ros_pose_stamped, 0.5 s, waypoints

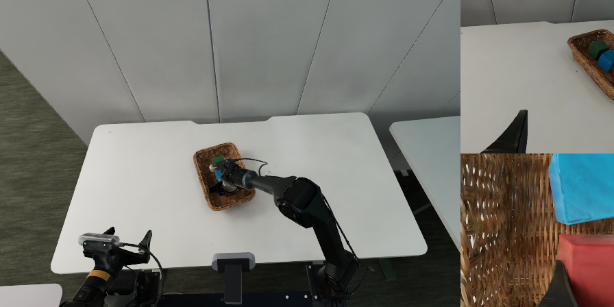R 341 3 55, 24 6 -97, 26 -96 1, 49. L 106 280 293, 86 -14 -49, -15 -99 2, 101. Camera -91 -4 980, 54 0 -84, -4 -100 -2
right_pose: {position: {x: 0.3412, y: 0.0028, z: 0.0548}, orientation: {x: -0.984, y: -0.133, z: -0.122, w: 0.012}}
right_gripper: {position: 0.0492}
left_pose: {position: {x: 0.1058, y: 0.2802, z: 0.2933}, orientation: {x: 0.861, y: -0.059, z: 0.504, w: 0.045}}
left_gripper: {position: 0.1014}

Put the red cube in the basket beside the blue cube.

right_pose: {position: {x: 0.3393, y: 0.0066, z: 0.0520}, orientation: {x: -0.982, y: -0.139, z: -0.125, w: 0.015}}
right_gripper: {position: 0.0062}
left_pose: {position: {x: 0.1059, y: 0.2801, z: 0.2935}, orientation: {x: 0.860, y: -0.059, z: 0.504, w: 0.045}}
